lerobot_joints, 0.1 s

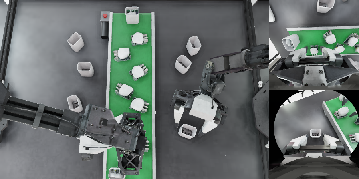R joints -21 12 49 -117 -52 41, -51 -169 31, -66 24 -71, 36 93 -1, 62. L joints -12 31 -8 0 67 169, -100 -1 58, 1 0 -100, 100 -2 1, 56. Camera -155 -24 817, 28 2 -96, 0 -100 -2
{"right_j1.pos": -21.1, "right_j2.pos": 12.1, "right_j3.pos": 48.9, "right_j4.pos": -117.2, "right_j5.pos": -51.8, "right_j6.pos": 41.3, "right_grip.pos": 98, "left_j1.pos": -12.2, "left_j2.pos": 30.7, "left_j3.pos": -8.3, "left_j4.pos": 0.4, "left_j5.pos": 67.4, "left_j6.pos": 168.8, "left_grip.pos": 89}

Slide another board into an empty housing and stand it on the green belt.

{"right_j1.pos": -20.7, "right_j2.pos": 12.1, "right_j3.pos": 48.6, "right_j4.pos": -117.2, "right_j5.pos": -51.8, "right_j6.pos": 41.3, "right_grip.pos": 100, "left_j1.pos": -12.3, "left_j2.pos": 31.6, "left_j3.pos": -8.8, "left_j4.pos": 0.5, "left_j5.pos": 67.3, "left_j6.pos": 168.7, "left_grip.pos": 89}
